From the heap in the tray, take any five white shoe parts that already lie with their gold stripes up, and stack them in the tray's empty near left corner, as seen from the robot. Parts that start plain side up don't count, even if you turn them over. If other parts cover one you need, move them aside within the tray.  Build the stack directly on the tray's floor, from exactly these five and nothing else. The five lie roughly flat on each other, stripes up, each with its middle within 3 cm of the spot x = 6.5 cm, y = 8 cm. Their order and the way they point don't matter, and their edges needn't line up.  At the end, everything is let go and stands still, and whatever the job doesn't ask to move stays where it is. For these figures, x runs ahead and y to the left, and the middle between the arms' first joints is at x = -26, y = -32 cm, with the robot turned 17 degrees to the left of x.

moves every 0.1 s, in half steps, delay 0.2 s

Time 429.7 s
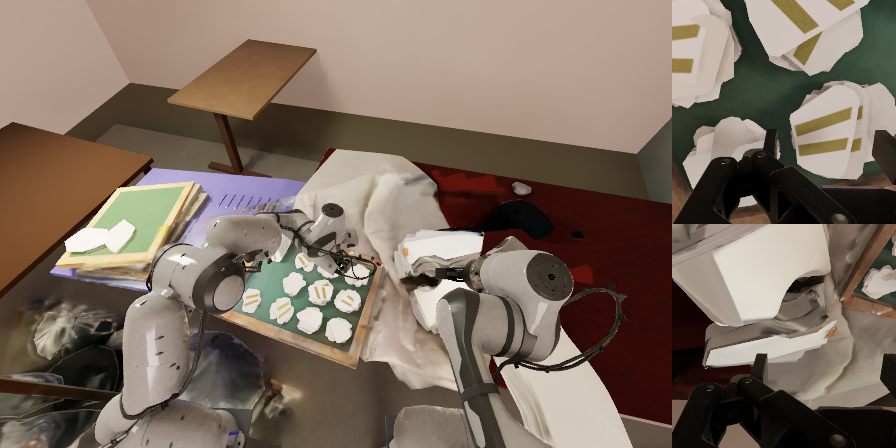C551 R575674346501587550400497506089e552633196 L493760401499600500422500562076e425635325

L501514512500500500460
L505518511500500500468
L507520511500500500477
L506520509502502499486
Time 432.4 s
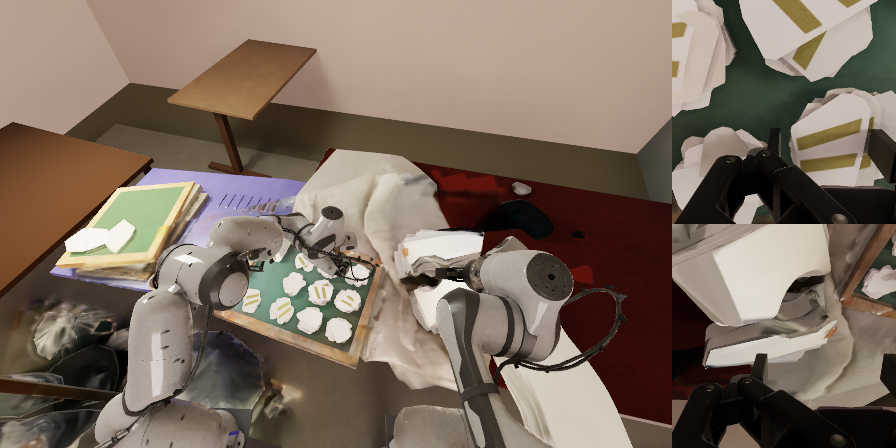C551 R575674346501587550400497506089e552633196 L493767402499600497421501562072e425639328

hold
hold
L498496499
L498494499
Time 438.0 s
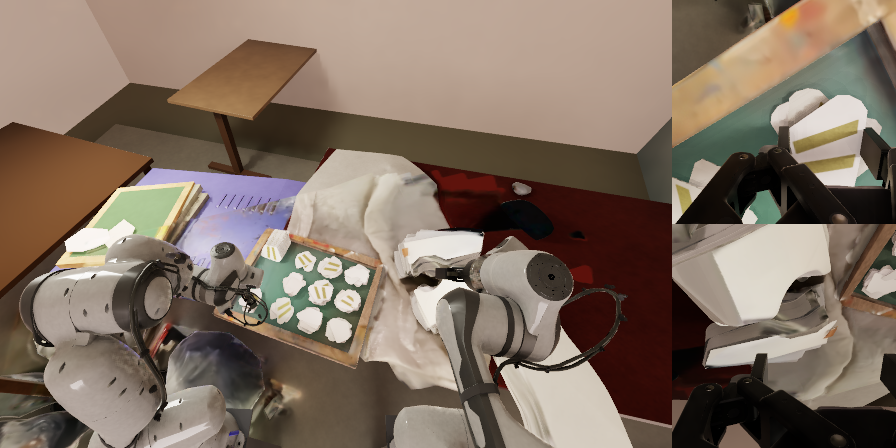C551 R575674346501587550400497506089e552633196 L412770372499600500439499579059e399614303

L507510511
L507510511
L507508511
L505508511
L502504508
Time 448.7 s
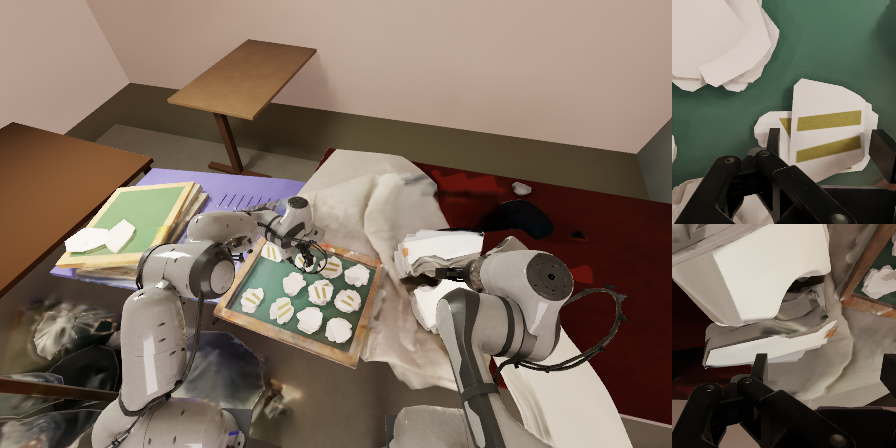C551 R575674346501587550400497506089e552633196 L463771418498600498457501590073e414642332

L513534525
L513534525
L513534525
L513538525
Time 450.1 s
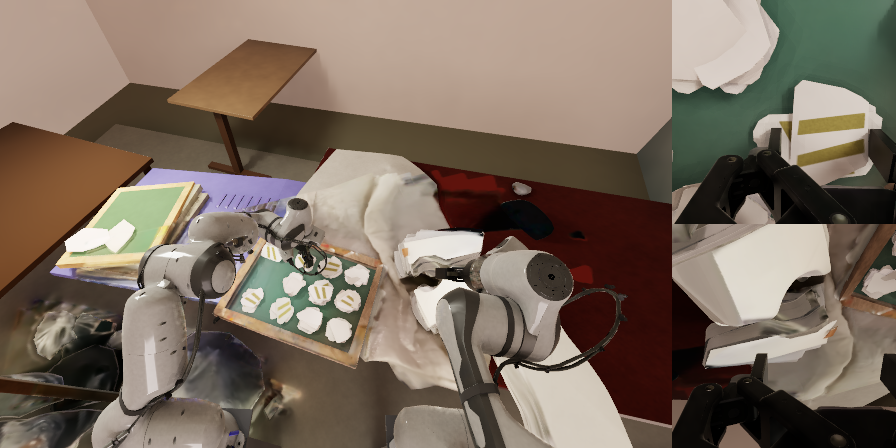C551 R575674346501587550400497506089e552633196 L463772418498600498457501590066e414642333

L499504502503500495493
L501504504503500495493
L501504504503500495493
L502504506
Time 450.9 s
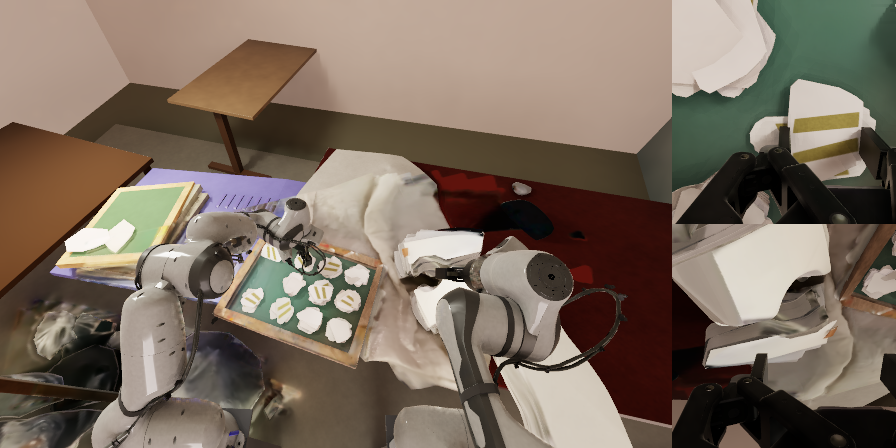C551 R575674346501587550400497506089e552633196 L462772418499600499456500590059e414641332

L504494501499500498485
L505482503
L505454503
L507426502
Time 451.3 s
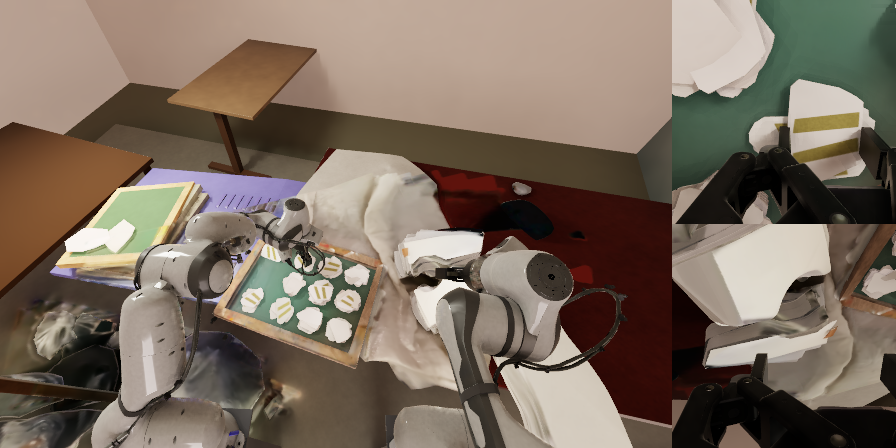C551 R575674346501587550400497506089e552633196 L462772418500600500456500590059e413641332

L487416481498506501490
L465418456496510501490
L447428436495514504490
L433452421493514504490
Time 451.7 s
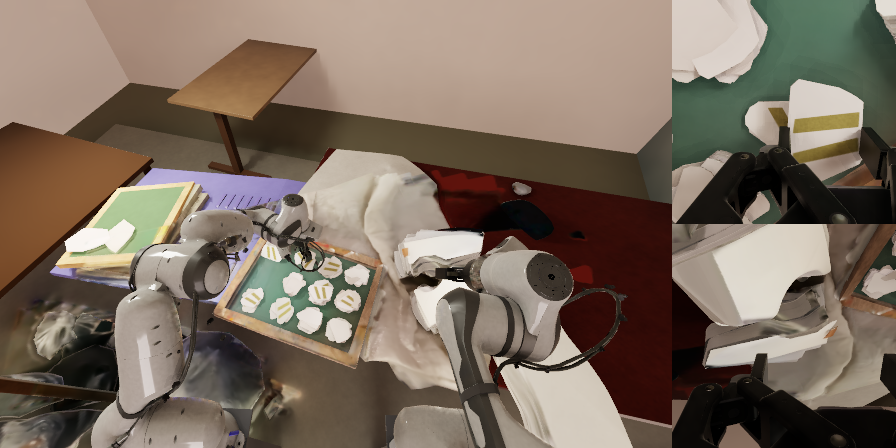C551 R575674346501587550400497506089e552633196 L462765420501600502456499590059e412638330

L427470414495514504490
L428486410496514501490
L447490427498512501490
L448492429498512501490
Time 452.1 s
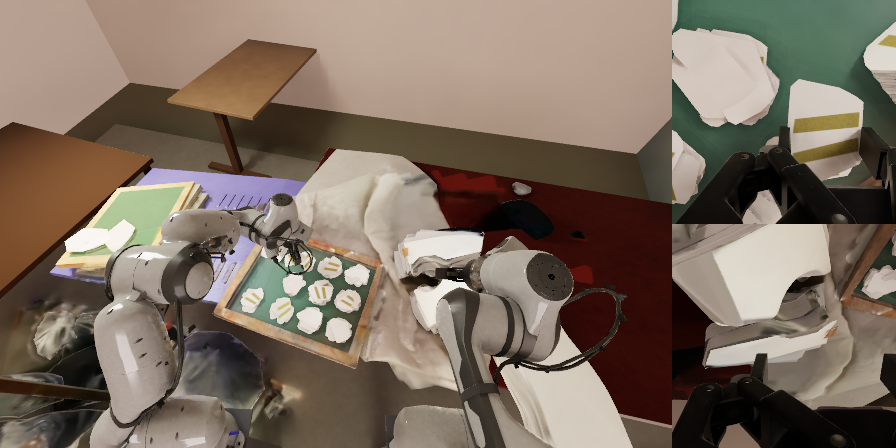C551 R575674346501587550400497506089e552633196 L452760412500600500462500592059e408629323

L448490431498512501490
L443490426500514500490
L453488440500512500490
L448490437500512500490
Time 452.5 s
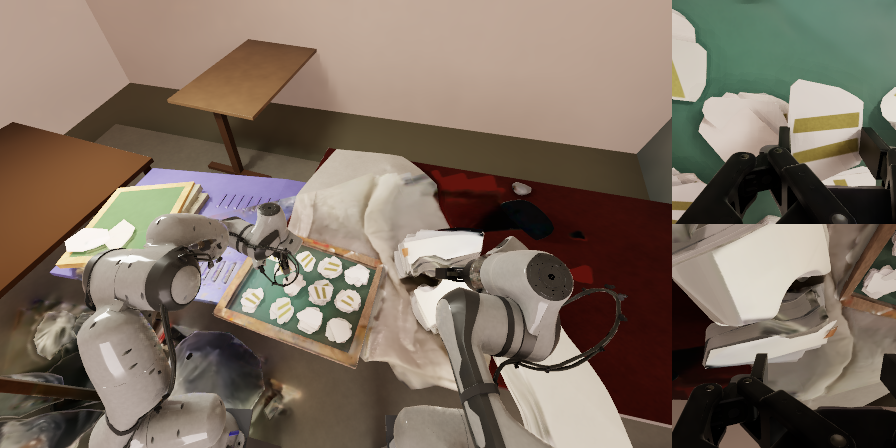C551 R575674346501587550400497506089e552633196 L443761402500600500467500594059e405624317

L447492436500512500490
L442494431500514500490
L453492442500512500490
L449494443500512500490
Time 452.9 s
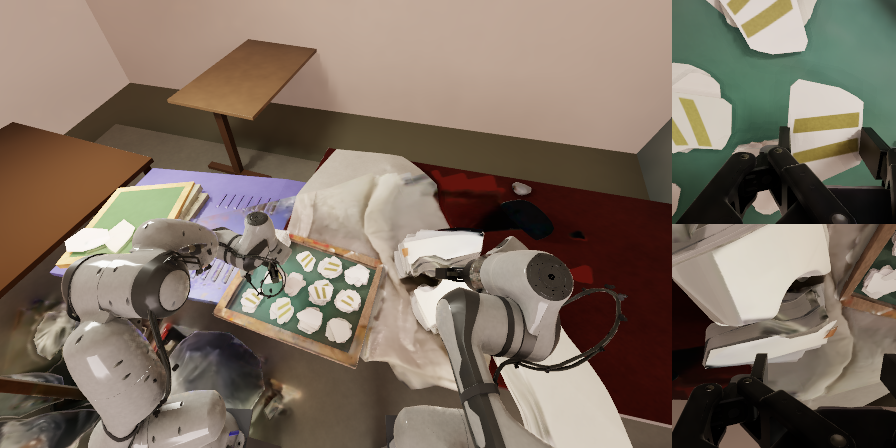C551 R575674346501587550400497506089e552633196 L434762394500600500471500596059e402620312

L447496442500512500490
L444498439500514500490
L444502439500512500490
L452502447502512499490
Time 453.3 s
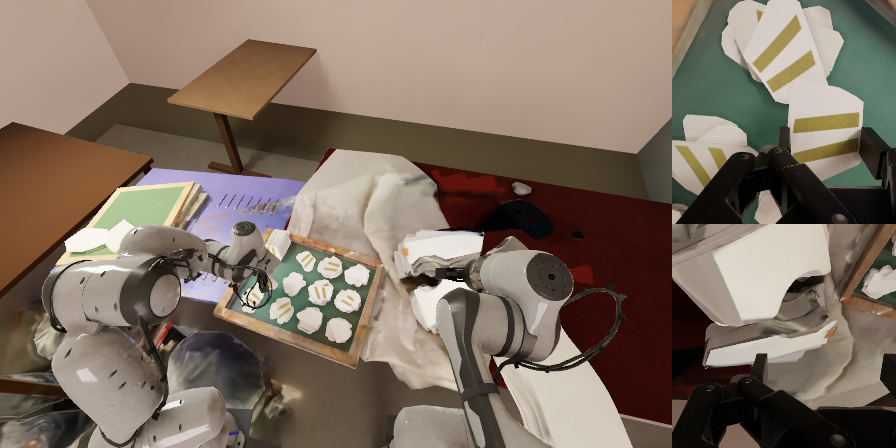C551 R575674346501587550400497506089e552633196 L426764385500600499476501597059e400616307

L461502455502510499490
L473498468502510499490
L482502478500506500490
L489506489
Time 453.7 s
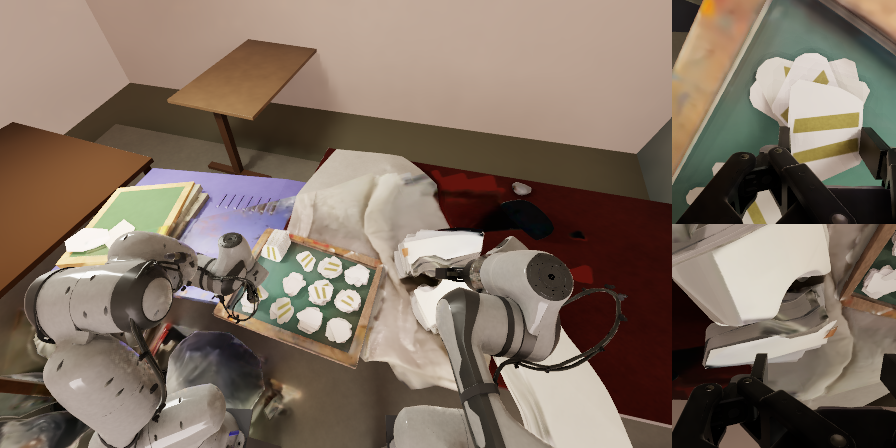C551 R575674346501587550400497506089e552633196 L418766377500600499481501598059e399614303

L492508494
L493510498
L492512500
L493516504
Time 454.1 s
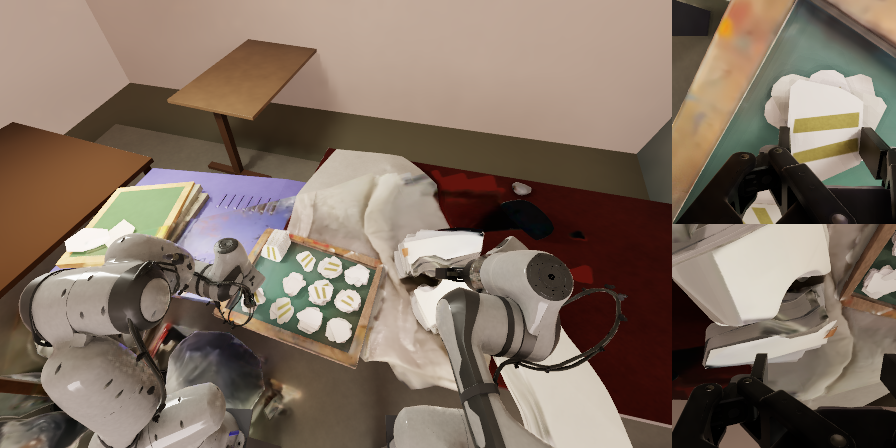C551 R575674346501587550400497506089e552633196 L416768373501600499481501598059e398614303

L496520507
L498520509
L503516510
L505510511
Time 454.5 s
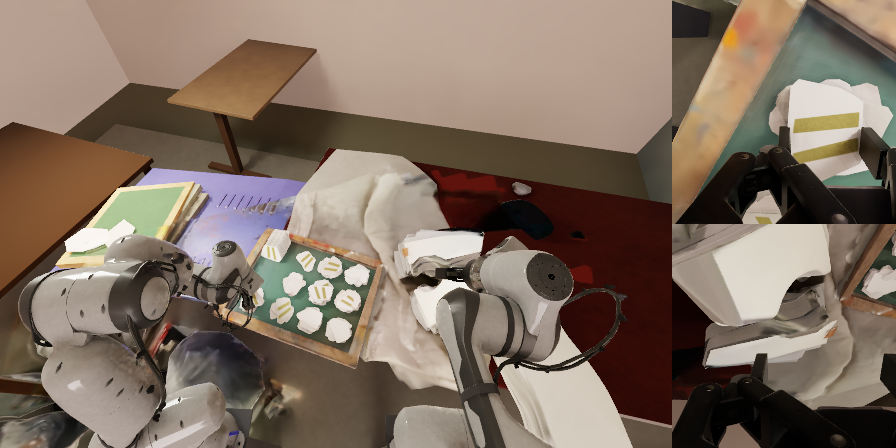C551 R575674346501587550400497506089e552633196 L415769372501600500482501598059e398614303

L506506513
L506504513
L506504513
L503502512
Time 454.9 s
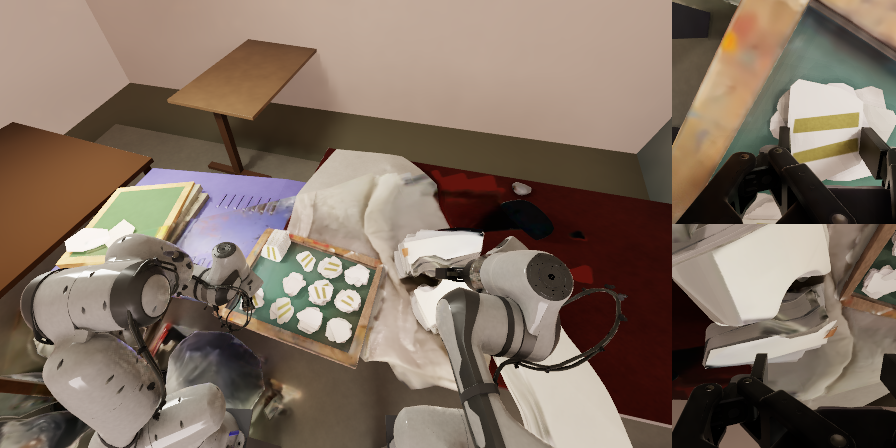C551 R575674346501587550400497506089e552633196 L415770372501600499483501598059e397615304

L503502510
L500502506
hold
hold
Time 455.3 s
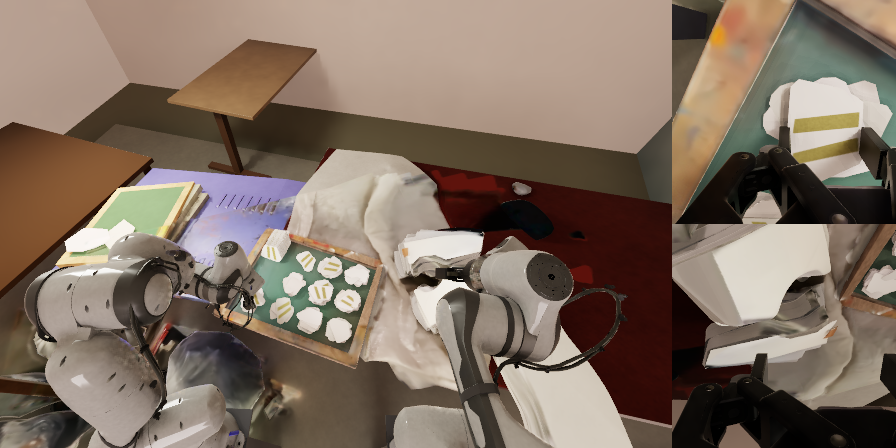C551 R575674346501587550400497506089e552633196 L415771374500600500483500599059e398615305

L499500496
L499498496
L499498496
L499498496
L499498496
L499498496
L499498496
L499498496
L499498496
L499498496
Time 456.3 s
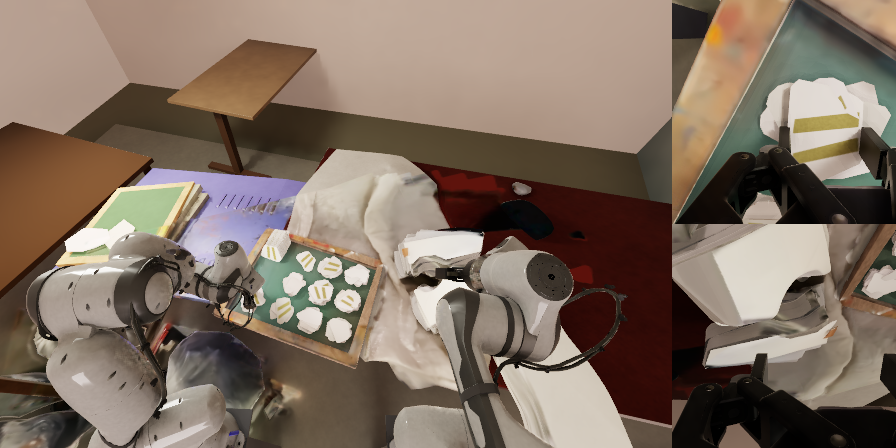C551 R575674346501587550400497506089e552633196 L415771374500600500483500599059e397616306

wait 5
L500496500500500500515
L500496500502500499515
L502494499502500499515
L502492499502500499508
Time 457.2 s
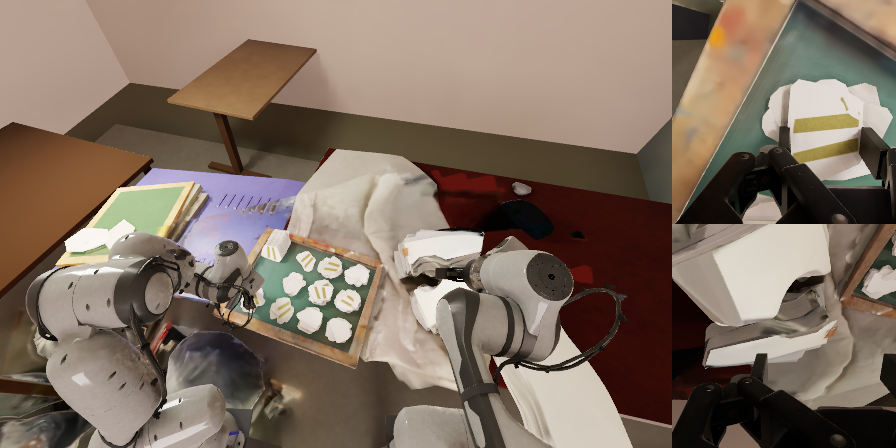C551 R575674346501587550400497506089e552633196 L415771374500600499483501599062e398616306

L501484498
L501476496
L506454492
L512436491500502500500
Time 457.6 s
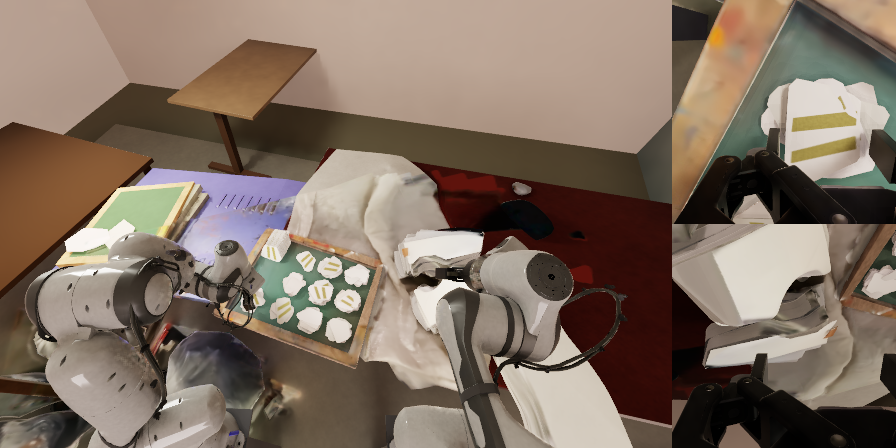C551 R575674346501587550400497506089e552633196 L415770374500600499483500599073e398615305

L535436493500506500500
L557444497502512499500
L568460498501514498500
L581476501499514496500
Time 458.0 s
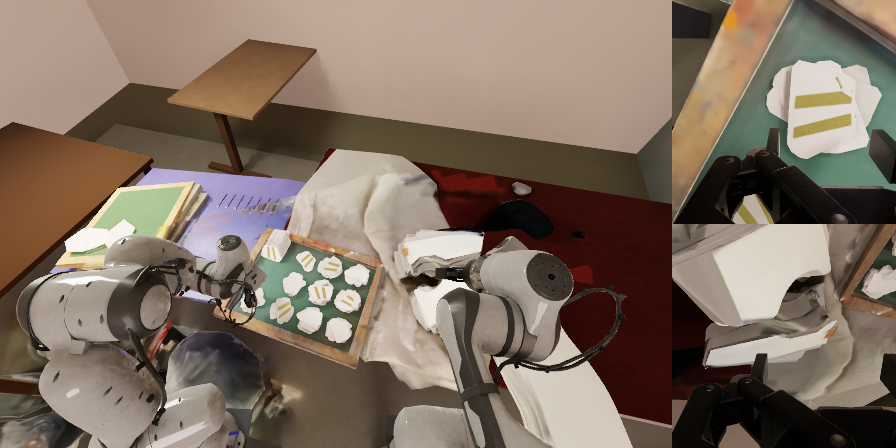C551 R575674346501587550400497506089e552633196 L419763374499600499483500599073e401612299

L588488505499514496500
L590494511499512496500
L595496516499510496500
L600500518499510496500
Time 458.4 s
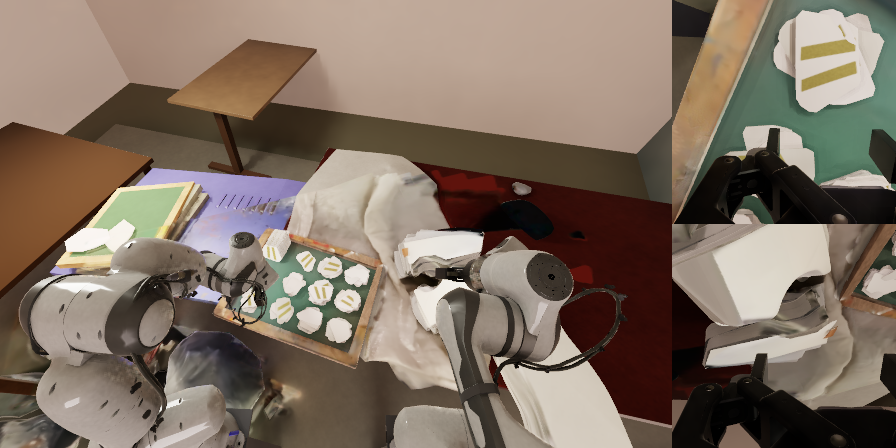C551 R575674346501587550400497506089e552633196 L430758373498600500490500600073e405611296

L598504519499510496500
L601510520497510497500
L603512520497510497500
L601514520496510495500
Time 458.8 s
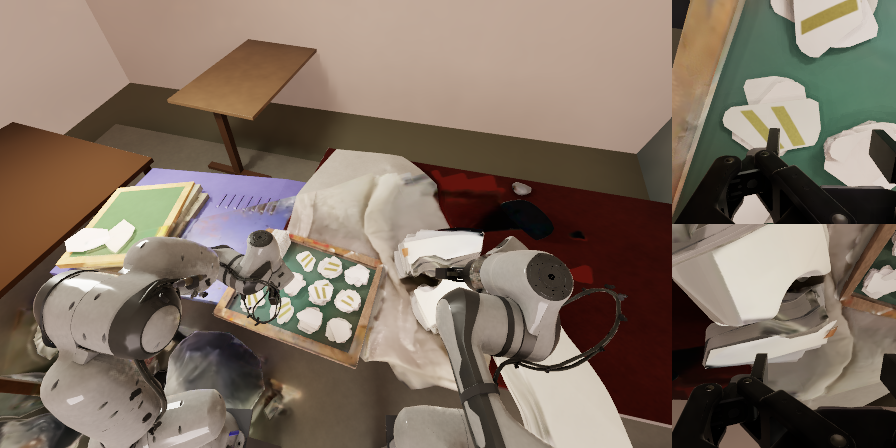C551 R575674346501587550400497506089e552633196 L443756374498600501496499600073e408611297

L605516521496512495500
L605516521496512495500
L603516520497510497500
L595518520497508497500
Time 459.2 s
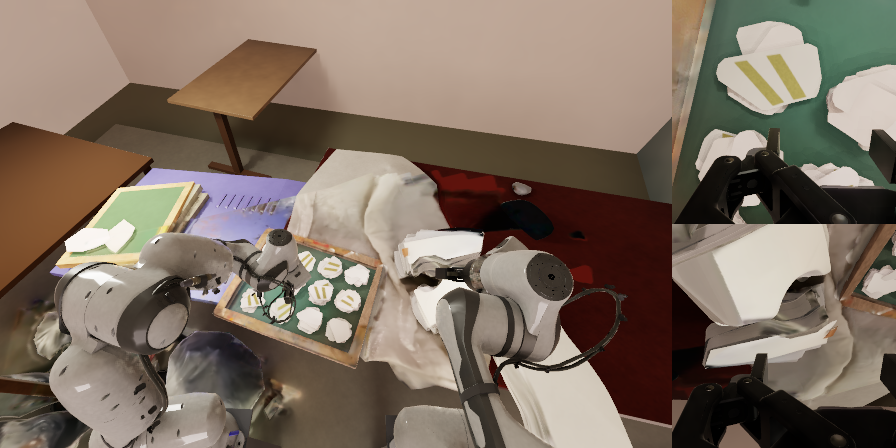C551 R575674346501587550400497506089e552633196 L457756374498600501502499600073e410613301

L582518519497508497500
L567520519497506497500
L555520518497504497500
L544520517
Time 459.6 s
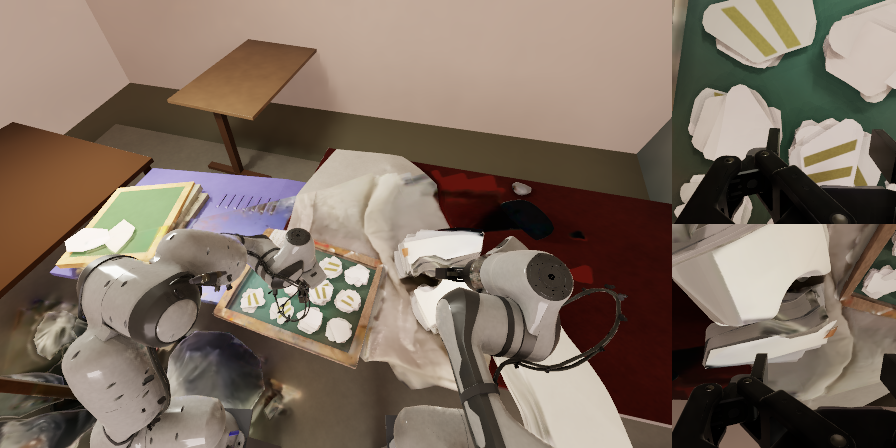C551 R575674346501587550400497506089e552633196 L469757375498600501507499600073e413616305

L538518517497502497500
L531520516
L529522515497502497500
L527524515
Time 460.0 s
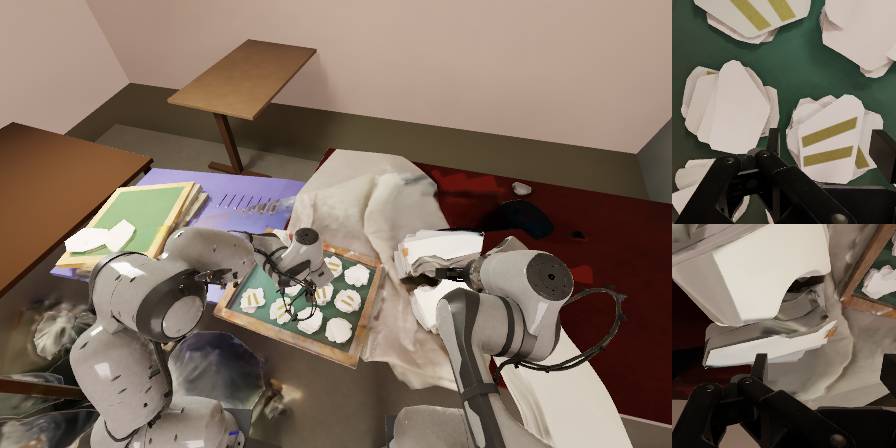C551 R575674346501587550400497506089e552633196 L475757375499600501509499600073e415617308

L526526514498502499500
L523524515
L518522514
L514518515
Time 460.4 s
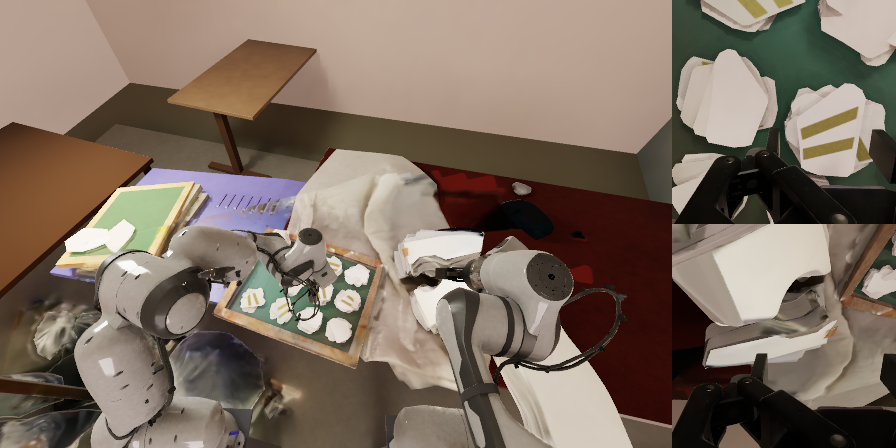C551 R575674346501587550400497506089e552633196 L477758376499600500511500599073e415619309

L511516516
L508514514
L508514514
L507514511
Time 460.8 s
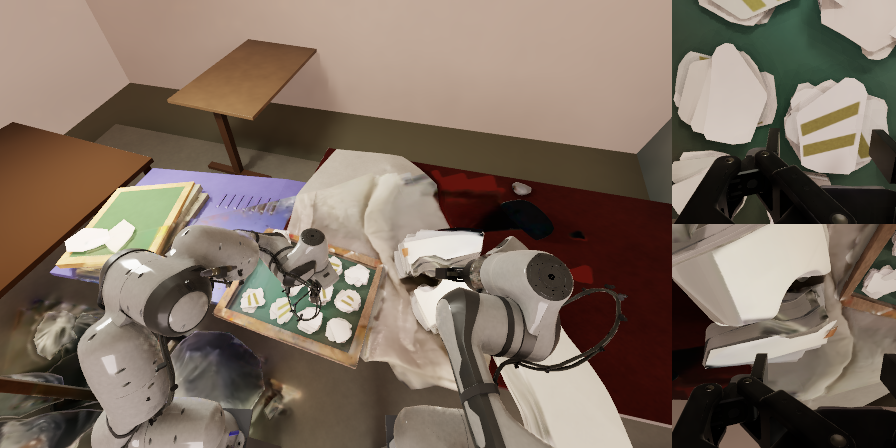C551 R575674346501587550400497506089e552633196 L478759376499600500511500599073e416620310

L506512509
L504506505
hold
hold
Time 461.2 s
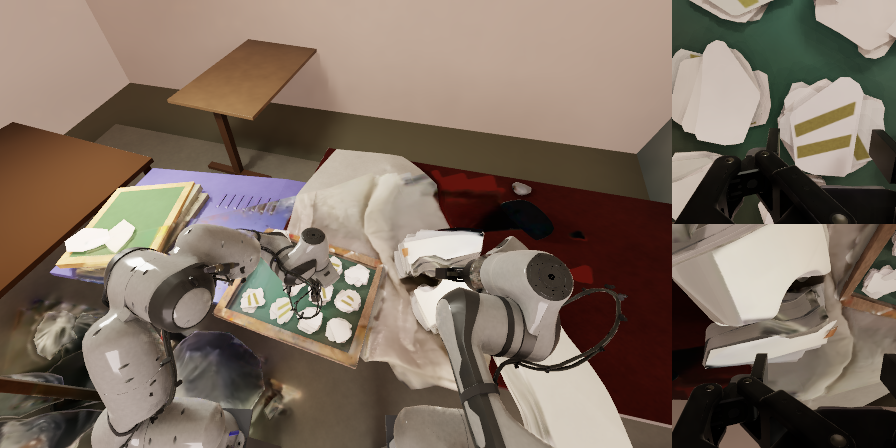C551 R575674346501587550400497506089e552633196 L479761377499600499511501599073e416621312

L499496498
L499496498
L498496499
L498496499
L498496499
L498496499
L498496499
L498496499
L498496499
L498496499
L497498497
L497500497
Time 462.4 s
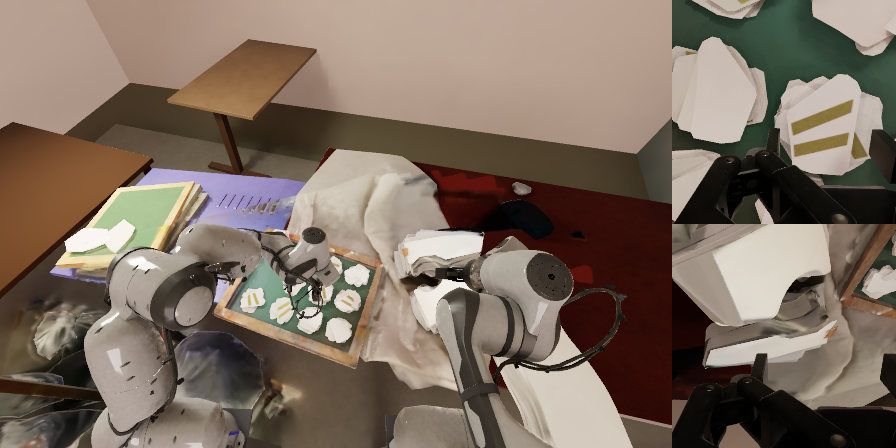C551 R575674346501587550400497506089e552633196 L480761378500600500511500599073e416621313

L496500495
L496502495
L497500497
hold
hold
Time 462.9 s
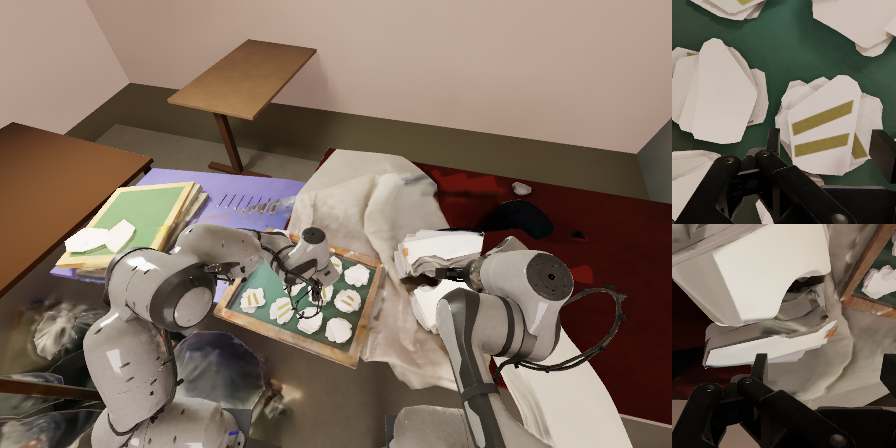C551 R575674346501587550400497506089e552633196 L479761377499600500511500599073e416621313

L501506504
L502512506
L502516508
L504516507
L506522509
L511526509
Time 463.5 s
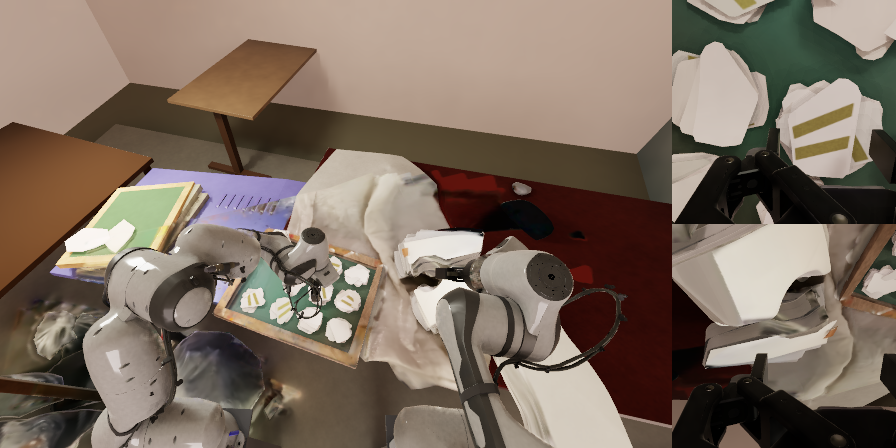C551 R575674346501587550400497506089e552633196 L478761378499600500511500599073e416621313

L513530509
L515534510
L518536512
L518534514
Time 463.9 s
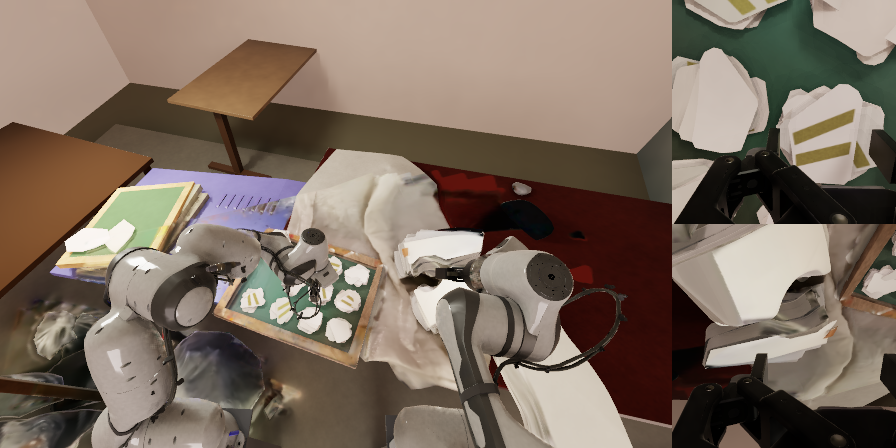C551 R575674346501587550400497506089e552633196 L478762377498600500511501599073e416621313

L521534515500500494500
L521532517500498494500
L521532517502498493500
L521532517
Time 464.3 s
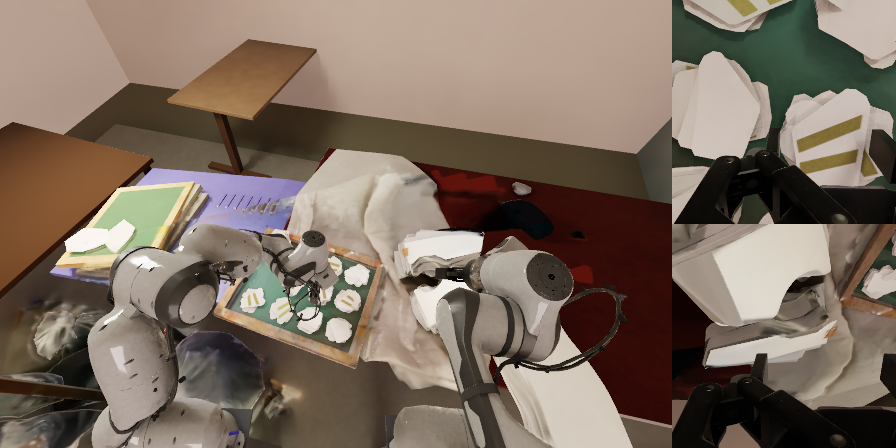C551 R575674346501587550400497506089e552633196 L477765377497600499512501599073e417623314

L521532517
L521532515
L521532515
L521532515
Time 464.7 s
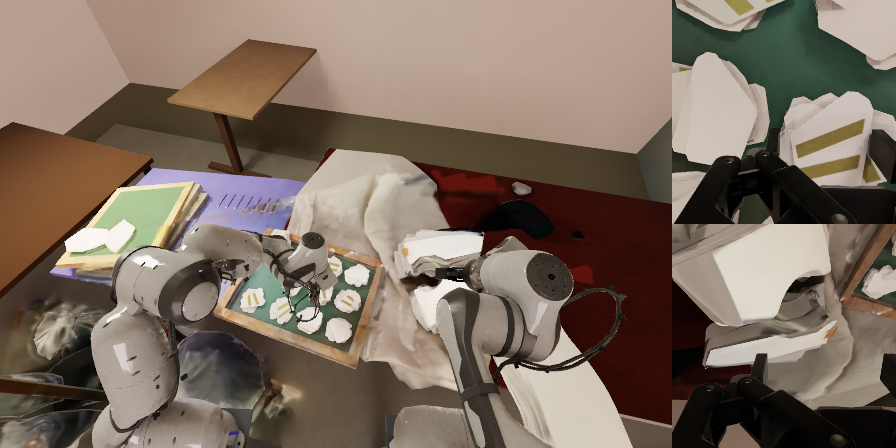C551 R575674346501587550400497506089e552633196 L477767377498600499512501599073e417624316

L521534515
L521536515
L500500500500500500500
hold
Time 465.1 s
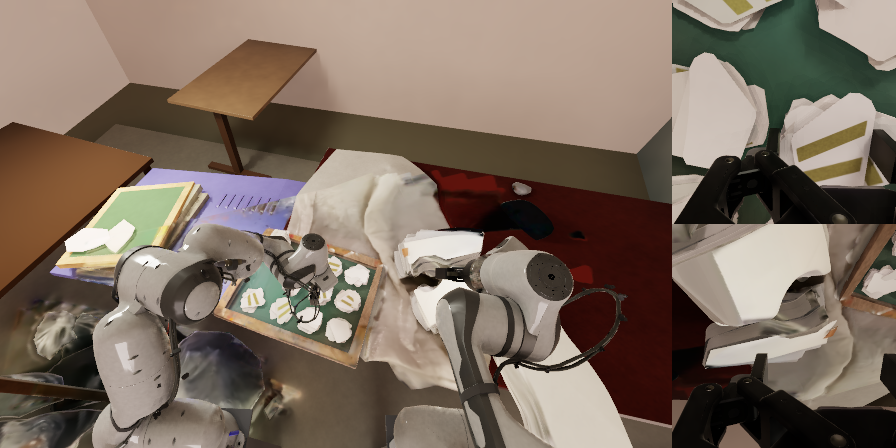C551 R575674346501587550400497506089e552633196 L477768377498600500512500599073e417624316

hold
hold
L500500500499500498478
L499498502498498494478
L499498502498498494480
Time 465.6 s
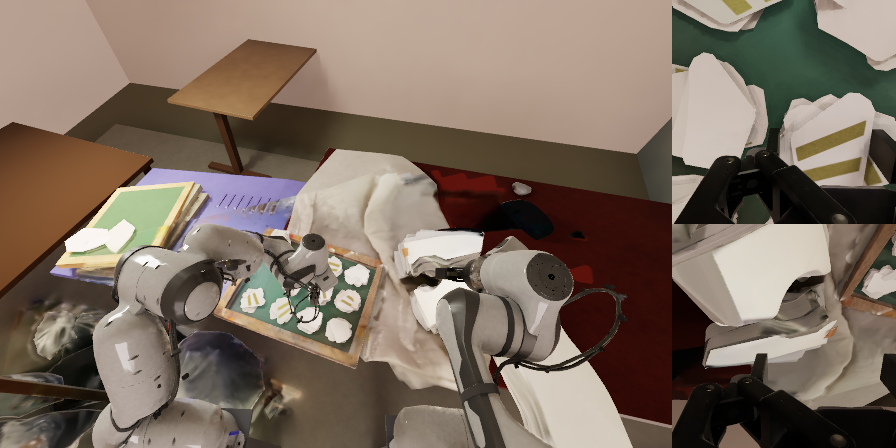C551 R575674346501587550400497506089e552633196 L477768377498600500512500599072e417624316

L500504500496498495489
L503506497496500495492
L505506496496500495492
L507506496496500495492
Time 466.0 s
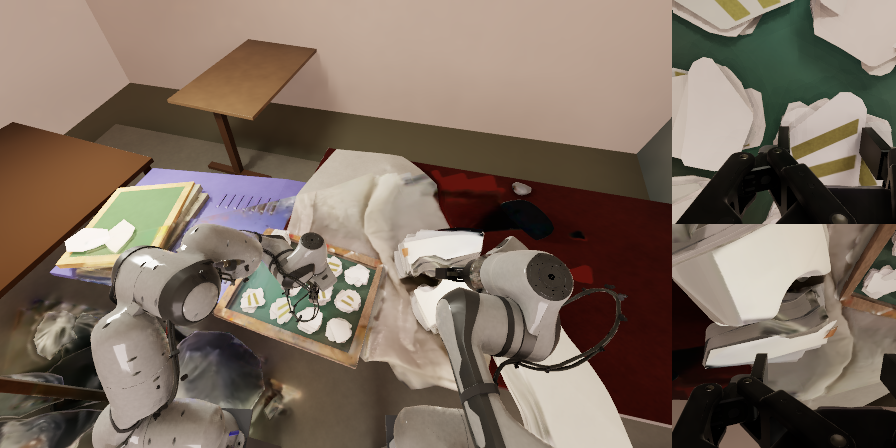C551 R575674346501587550400497506089e552633196 L476767378497600501511500599059e417623315

L507506496496500495490
L507506496
L508506498
L508506500
L508506500
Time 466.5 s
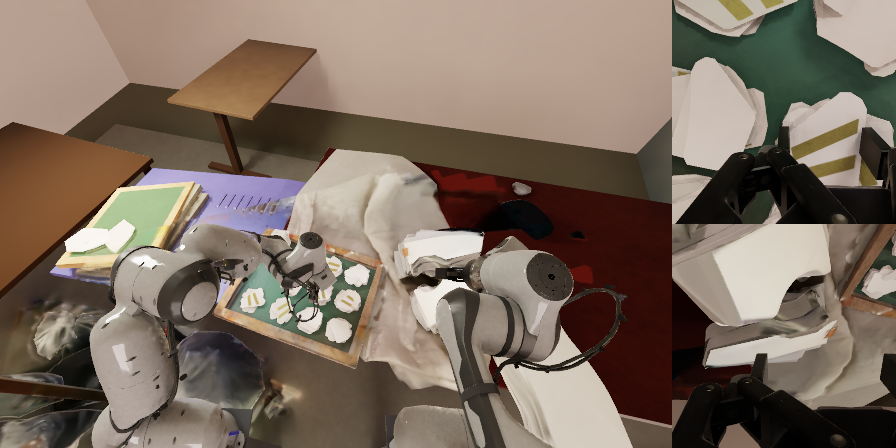C551 R575674346501587550400497506089e552633196 L476767378498600500511501599059e416623315

L507506502
L507506502
L506496500
L506486498
L493464496
L478444494
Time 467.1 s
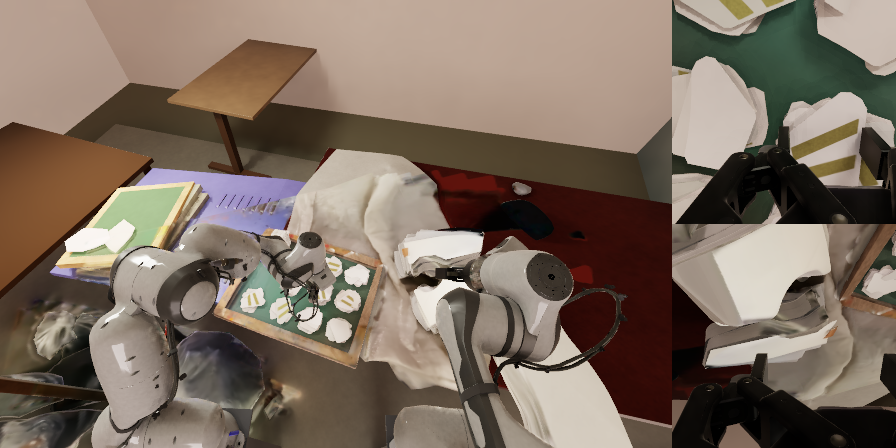C551 R575674346501587550400497506089e552633196 L476767377499600499511501599059e416623315

L441442495
L410446495504500505490
L390454492504500507490
L383464490504500507490
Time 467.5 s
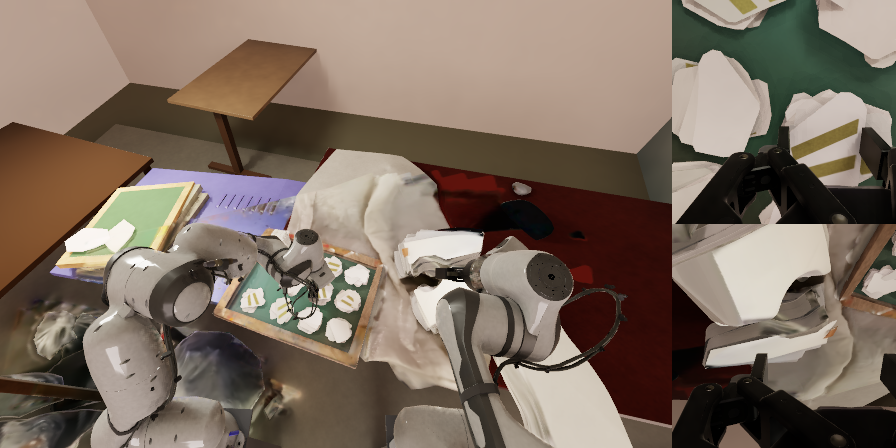C551 R575674346501587550400497506089e552633196 L476763377503600498511502599060e414621314

L385472488504500505490
L389476489505500505490
L389480489505500505490
L391482488505500505490
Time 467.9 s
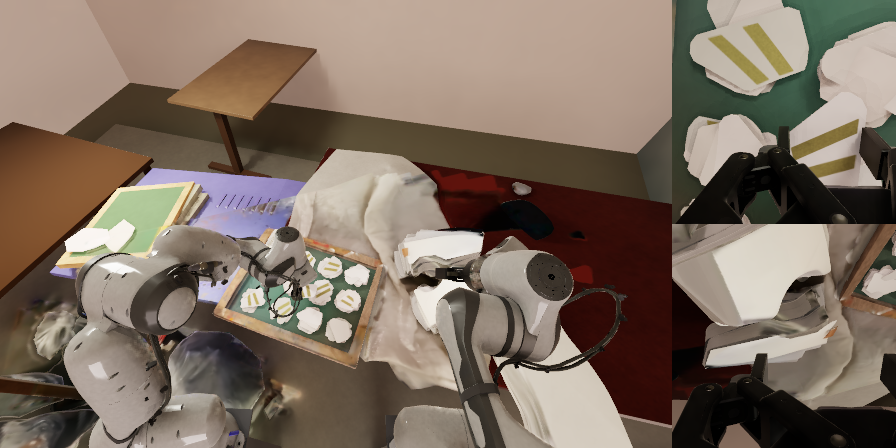C551 R575674346501587550400497506089e552633196 L461761377502600498511502599060e409617308

L392482490504500505490
L390484492504500505490
L390488492505500505490
L390490492505500505490
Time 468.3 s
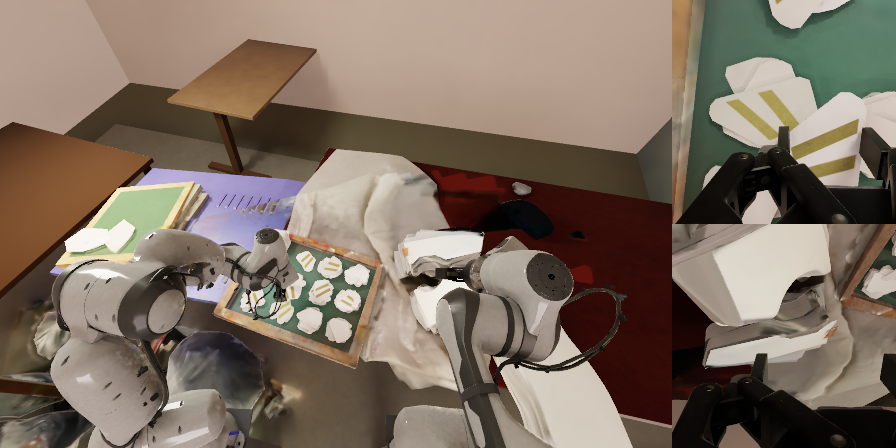C551 R575674346501587550400497506089e552633196 L446761376502600497511502599060e406614304

L390496492505500505490
L388498493504500505490
L399498494
L412502495
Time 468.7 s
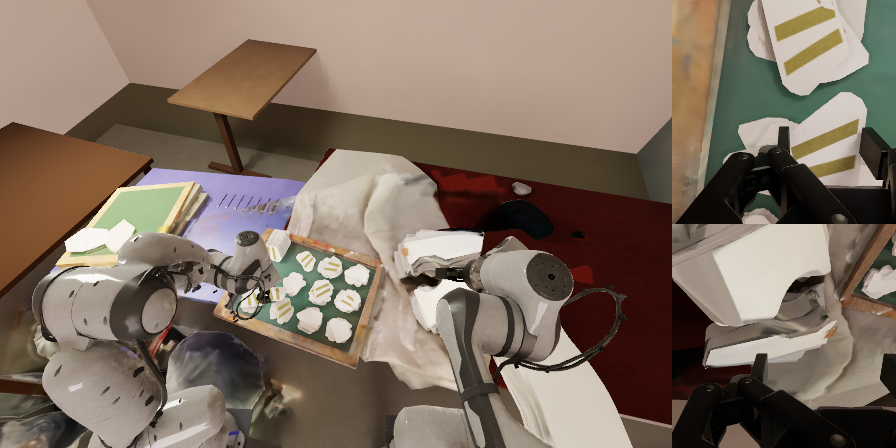C551 R575674346501587550400497506089e552633196 L432762375502600498511502599060e402613301

L424504496
L436504494
L449502497
L462508498
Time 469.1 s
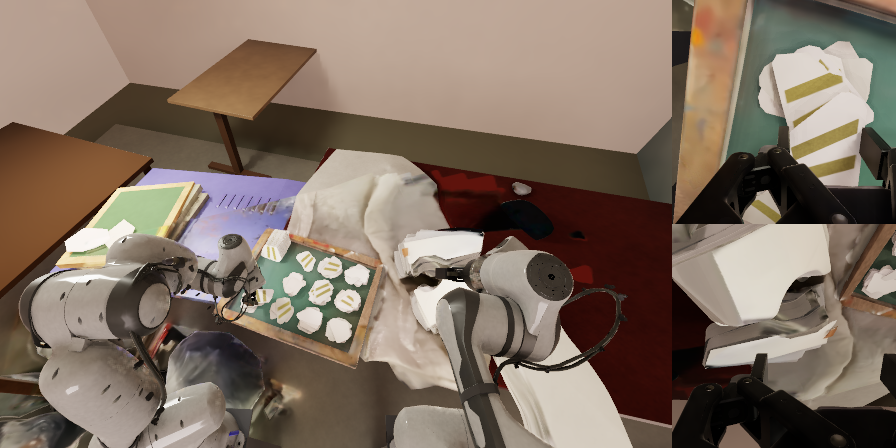C551 R575674346501587550400497506089e552633196 L420765374502600498511502599060e399613301

L471512502
L478514502
L480516503
L482516503
